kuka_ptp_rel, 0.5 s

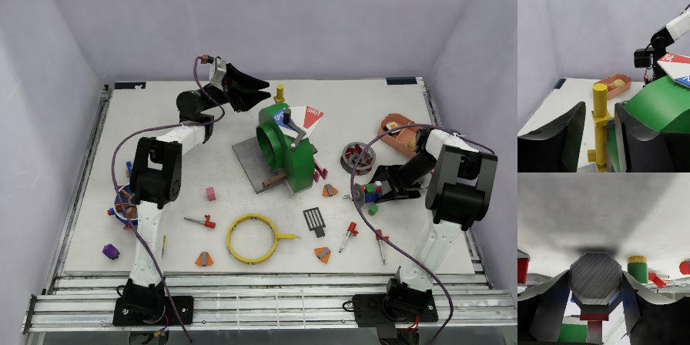R joints -17 117 77 -62 -21 59, 316 -307 28, -8 38 -92, -98 -20 0, 52. L joints -14 140 103 83 63 -43, 508 15 264, 9 -94 33, -99 -10 0, 31. Camera -165 18 971, 51 2 -86, -1 -100 -2

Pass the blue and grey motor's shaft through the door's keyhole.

R: PTP_REL {A1 -0.04, A2 -1.03, A3 4.11, A4 -4.79, A5 -0.04, A6 -0.04}
R: GRIP(10.8)
L: GRIP(31.6)
